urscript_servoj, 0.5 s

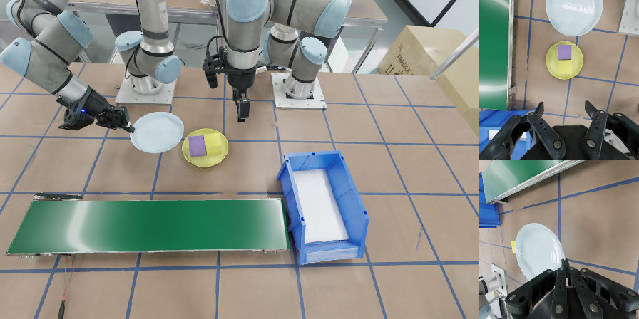R joints 56 -103 133 -105 -66 -38, 359 -324 123, 0 47 -88, 0 -88 -47, 3. L joints -116 -88 -107 -74 90 57, 361 48 230, 0 0 -100, -99 -15 0, 88. Camera 811 13 702, -50 6 -86, 2 100 6
servoj([0.9828, -1.7897, 2.3272, -1.8401, -1.1560, -0.6593]) # right
rq_move(245) # right
servoj([-2.0227, -1.5389, -1.8704, -1.2966, 1.5741, 0.9863]) # left
rq_move(0) # left

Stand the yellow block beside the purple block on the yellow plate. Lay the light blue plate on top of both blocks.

servoj([1.0856, -1.8008, 2.3511, -1.8988, -1.1298, -0.5499]) # right
rq_move(255) # right
servoj([-2.0190, -1.5345, -1.8703, -1.3000, 1.5732, 0.9898]) # left
rq_move(1) # left
